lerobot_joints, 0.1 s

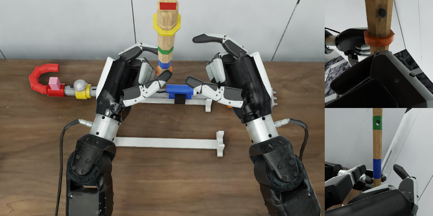R joints -32 -15 16 -7 25 12 -7, 511 -45 314, 8 97 24, 90 -17 40, 56, tips -10 118 183, -8 192 178, -16 124 109, -30 128 112, -51 130 118. L joints -32 -10 10 5 0 11 -17, 537 5 264, 1 -92 40, 90 18 39, 21, tips 45 140 167, 43 179 163, 39 129 100, 54 130 101, 76 130 103. Camera 150 8 844, 46 0 -89, 1 -100 0
{"right_j1.pos": -32.5, "right_j2.pos": -15.5, "right_j3.pos": 15.6, "right_j4.pos": -6.8, "right_j5.pos": 25.0, "right_j6.pos": 11.8, "right_j7.pos": -7.0, "right_grip.pos": 58, "right_thumb_x.pos": -10.2, "right_thumb_y.pos": 117.7, "right_thumb_z.pos": 182.8, "right_index_x.pos": -7.8, "right_index_y.pos": 192.4, "right_index_z.pos": 178.3, "right_middle_x.pos": -16.3, "right_middle_y.pos": 123.5, "right_middle_z.pos": 108.6, "right_ring_x.pos": -29.8, "right_ring_y.pos": 128.1, "right_ring_z.pos": 112.0, "right_little_x.pos": -51.0, "right_little_y.pos": 129.7, "right_little_z.pos": 118.0, "left_j1.pos": -32.1, "left_j2.pos": -10.3, "left_j3.pos": 9.8, "left_j4.pos": 4.7, "left_j5.pos": 0.5, "left_j6.pos": 10.6, "left_j7.pos": -16.9, "left_grip.pos": 22, "left_thumb_x.pos": 45.4, "left_thumb_y.pos": 140.2, "left_thumb_z.pos": 167.0, "left_index_x.pos": 43.1, "left_index_y.pos": 179.4, "left_index_z.pos": 162.8, "left_middle_x.pos": 39.4, "left_middle_y.pos": 128.7, "left_middle_z.pos": 100.4, "left_ring_x.pos": 54.2, "left_ring_y.pos": 130.4, "left_ring_z.pos": 101.1, "left_little_x.pos": 76.1, "left_little_y.pos": 130.3, "left_little_z.pos": 103.0}

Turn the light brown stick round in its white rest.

{"right_j1.pos": -33.1, "right_j2.pos": -16.3, "right_j3.pos": 17.5, "right_j4.pos": -6.3, "right_j5.pos": 25.9, "right_j6.pos": 10.6, "right_j7.pos": -8.7, "right_grip.pos": 56, "right_thumb_x.pos": -10.3, "right_thumb_y.pos": 117.5, "right_thumb_z.pos": 182.8, "right_index_x.pos": -7.8, "right_index_y.pos": 192.6, "right_index_z.pos": 178.3, "right_middle_x.pos": -16.3, "right_middle_y.pos": 123.5, "right_middle_z.pos": 108.6, "right_ring_x.pos": -29.8, "right_ring_y.pos": 128.1, "right_ring_z.pos": 112.0, "right_little_x.pos": -51.0, "right_little_y.pos": 129.7, "right_little_z.pos": 118.0, "left_j1.pos": -31.9, "left_j2.pos": -9.8, "left_j3.pos": 8.9, "left_j4.pos": 4.0, "left_j5.pos": 0.2, "left_j6.pos": 11.1, "left_j7.pos": -16.7, "left_grip.pos": 0, "left_thumb_x.pos": 45.4, "left_thumb_y.pos": 140.2, "left_thumb_z.pos": 167.1, "left_index_x.pos": 43.0, "left_index_y.pos": 178.9, "left_index_z.pos": 162.7, "left_middle_x.pos": 39.4, "left_middle_y.pos": 128.7, "left_middle_z.pos": 100.4, "left_ring_x.pos": 54.2, "left_ring_y.pos": 130.4, "left_ring_z.pos": 101.1, "left_little_x.pos": 76.1, "left_little_y.pos": 130.3, "left_little_z.pos": 103.0}
